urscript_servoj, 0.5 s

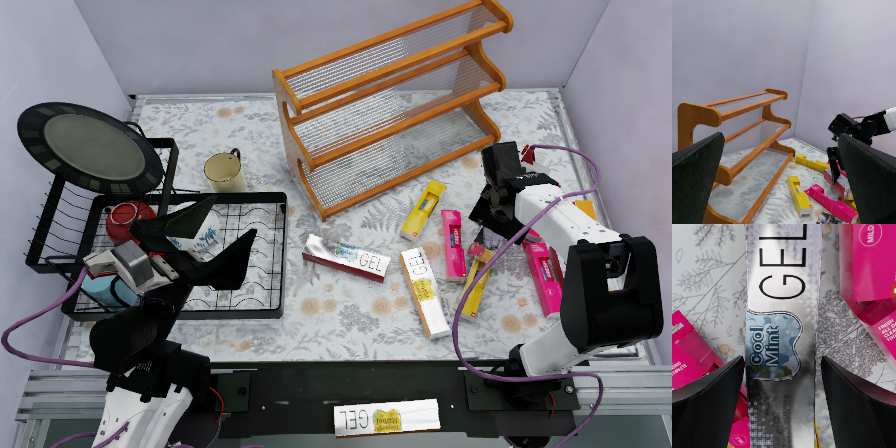R joints 7 88 56 -36 20 39, 317 -300 58, 39 -30 -87, -59 -81 1, 62. L joints -17 9 18 28 18 -23, 168 187 362, 64 -51 58, -69 -71 13, 91. Camera -183 23 941, 50 1 -86, -1 -100 -2
servoj([0.1293, 1.5378, 0.9751, -0.6267, 0.3425, 0.6872]) # right
rq_move(80) # right
servoj([-0.3029, 0.1493, 0.3154, 0.4854, 0.3175, -0.3943]) # left
rq_move(0) # left

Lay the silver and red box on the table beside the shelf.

servoj([0.1293, 1.5419, 0.9705, -0.6150, 0.3424, 0.6873]) # right
rq_move(82) # right
